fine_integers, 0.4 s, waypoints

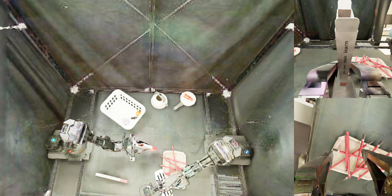R -219 -91 101, 1 -1 -100, 92 40 1, 51. L -22 4 142, 4 -100 -5, -100 -4 0, 16. Camera -224 2 1234, 44 1 -90, 3 -100 0
-21905,-9128,10087,17089,26164,33,5134,-2176,390,14162,12773,-12280,12191,1571

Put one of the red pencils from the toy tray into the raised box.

-22091,-8873,8994,16904,26195,-47,5146,-2176,369,14146,12783,-12300,12190,20
